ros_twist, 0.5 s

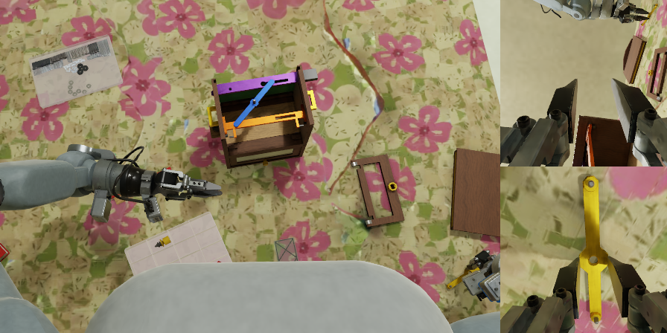R 129 -539 16, 0 0 -100, 87 50 0, 26. L 297 72 259, -13 -99 2, -15 0 -99, 29. Camera 97 6 1200, 26 0 -97, -2 -100 0

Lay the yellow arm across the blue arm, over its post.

right_twist: {linear: {x: 0.011, y: 0.047, z: 0.093}, angular: {x: 0.21, y: -0.03, z: 0.12}}
right_gripper: {position: 0.000}
left_twist: {linear: {x: -0.005, y: -0.029, z: 0.002}, angular: {x: 0.00, y: 0.00, z: -0.01}}
left_gripper: {position: 0.030}
